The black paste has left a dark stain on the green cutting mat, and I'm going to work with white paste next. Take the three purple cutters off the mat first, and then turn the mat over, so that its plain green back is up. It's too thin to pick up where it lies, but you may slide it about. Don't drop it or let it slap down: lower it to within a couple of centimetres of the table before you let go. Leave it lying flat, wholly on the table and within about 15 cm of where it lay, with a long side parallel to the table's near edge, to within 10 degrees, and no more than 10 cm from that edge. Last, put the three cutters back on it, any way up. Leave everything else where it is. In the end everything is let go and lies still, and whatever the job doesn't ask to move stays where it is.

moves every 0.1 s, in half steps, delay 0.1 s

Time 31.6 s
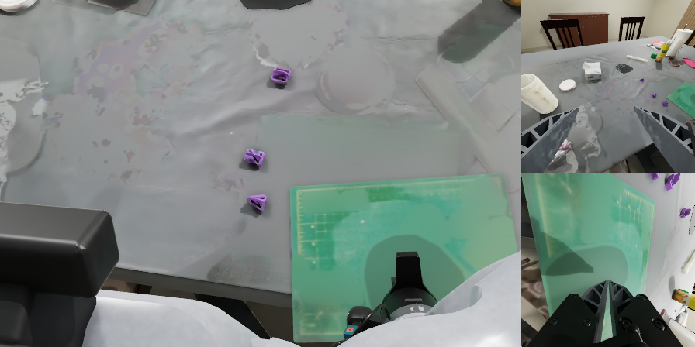C568 R510711285500582557499443582000e561607283 L365644325540560569587499450083e355601205

R500506425492500501500e505534481
R501504465e503514491
R501500492
hold
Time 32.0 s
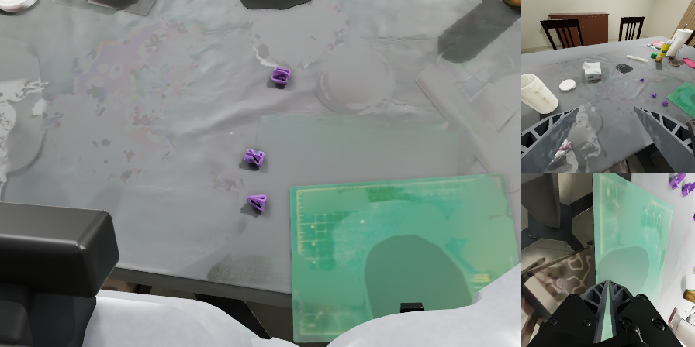C568 R510712273499585553500447585000e562614280 L365644325540560569587499450083e355601205

hold
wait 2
R498500500500498500540
R498500502500496500540
R500500502500498500540
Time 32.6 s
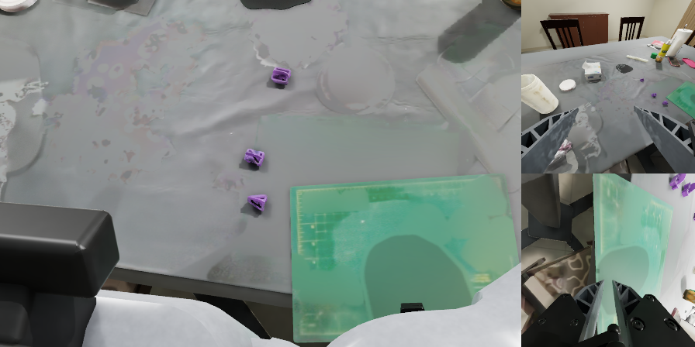C568 R510712273499585553499447585021e562613280 L365644325540560569587499450083e355601205

R500500502500498500532e505498493
R500500500500500500519e505500491
R502500502500500498507
hold
